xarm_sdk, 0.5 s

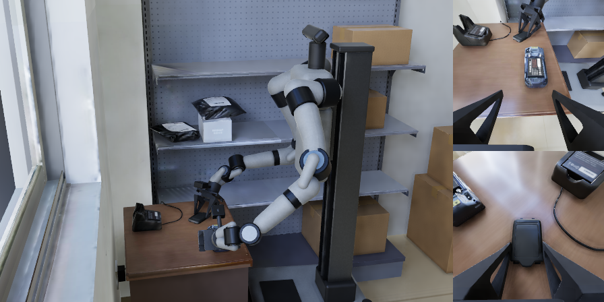R 399 -61 14, 45 54 -71, 77 -64 -1, 55. L 366 253 71, 4 -84 -55, -100 -5 0, 87. Camera 494 1736 935, -10 -93 -34, -99 11 0
right.set_servo_cartesian([399.1, -61.0, 13.6, -179.2, -44.7, 49.5])
right.set_gripper_position(515)
left.set_servo_cartesian([365.9, 253.2, 71.3, -179.8, -56.7, -87.6])
left.set_gripper_position(825)

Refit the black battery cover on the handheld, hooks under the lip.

right.set_servo_cartesian([399.1, -61.0, 13.6, -179.1, -44.8, 49.5])
right.set_gripper_position(431)
left.set_servo_cartesian([352.3, 254.1, 57.0, -180.0, -57.9, -87.3])
left.set_gripper_position(831)
